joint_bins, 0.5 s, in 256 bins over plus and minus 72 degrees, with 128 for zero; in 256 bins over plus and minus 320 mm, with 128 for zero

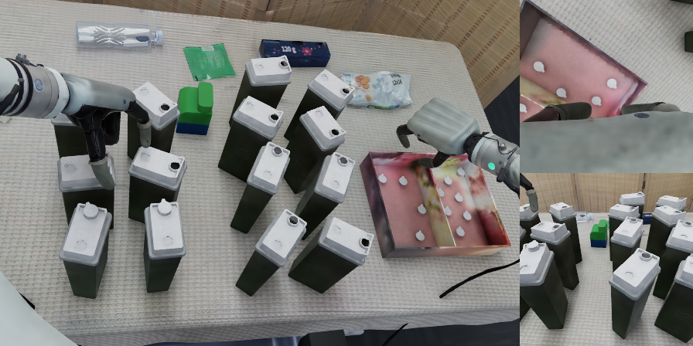R joints 47 -56 -11 -82 -85 48 -2, 441 -358 146, -2 5 -100, 83 55 1, 31, tips -13 96 120, -29 121 145, -31 81 89, -41 86 70, -56 84 59. L joints -74 -39 11 -90 134 39 -91, 355 182 251, -55 -43 -72, 81 -47 -34, 94, tips -11 71 140, -2 152 148, 13 80 96, 28 85 79, 41 88 64. Camera -5 199 853, 47 -28 -83, -14 -96 25

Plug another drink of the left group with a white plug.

118 100 126 169 124 132 137 98 128 128 128 128 128 128 128 128 128 128 128 128 128 128 128 128 128 128 128 128 128 128 255 128 128 128 128 128 128 128 128 128 128 128 128 128 128 128
